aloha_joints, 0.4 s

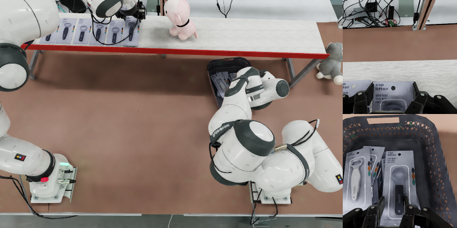R joints -69 -62 105 -158 126 133 -74, 428 -436 43, 48 12 -87, 18 -98 -4, 40. L joints -17 25 -21 -88 27 128 -44, 659 147 308, 38 -1 -92, -4 -100 0, 69. Camera -165 -25 1075, 40 -2 -92, 0 -100 2
[-0.293, 0.431, -0.365, -1.536, 0.465, 2.227, -0.775, 0.77, -1.196, -1.074, 1.825, -2.753, 2.207, 2.313, -1.286, 0.45]

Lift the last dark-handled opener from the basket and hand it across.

[-0.291, 0.417, -0.356, -1.573, 0.481, 2.261, -0.804, 0.32, -1.218, -1.092, 1.845, -2.733, 2.212, 2.342, -1.281, 0.45]
